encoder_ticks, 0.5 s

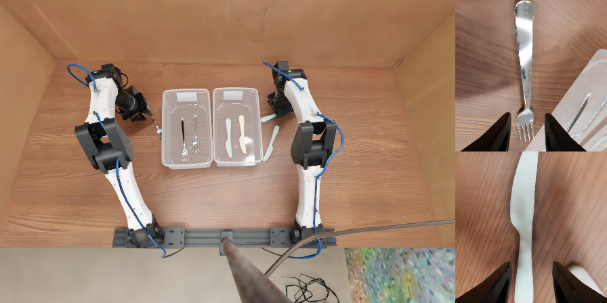R joints 8 144 128 -71 7 71, 493 -211 41, 4 -12 -99, -90 -44 1, 37. L joints 17 141 122 -77 20 -12, 454 322 61, 2 -36 -93, 48 -82 33, 29. Camera 26 37 899, 32 -4 -95, 0 -100 4
2140,3692,3500,1236,2128,2851,37,2237,3650,3440,1176,2280,1916,29

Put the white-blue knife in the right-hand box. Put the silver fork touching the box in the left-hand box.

2138,3684,3404,1325,2126,2860,38,2219,3667,3355,1261,2281,1898,30
